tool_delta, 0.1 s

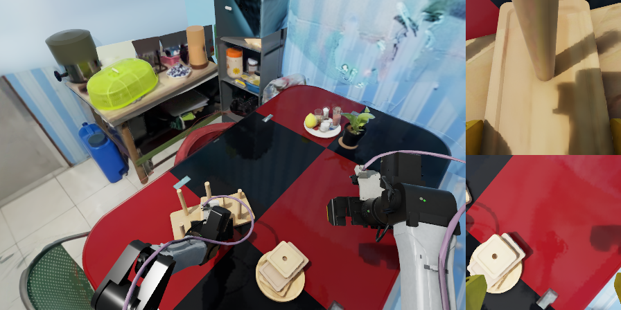R 287 552 315, -1 89 46, 100 2 -3, 94. L -99 810 434, -8 70 71, 100 2 9, 87. Camera 852, -2 72 69, 100 3 0

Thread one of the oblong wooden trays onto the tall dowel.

R500500500 L496501505499502499458
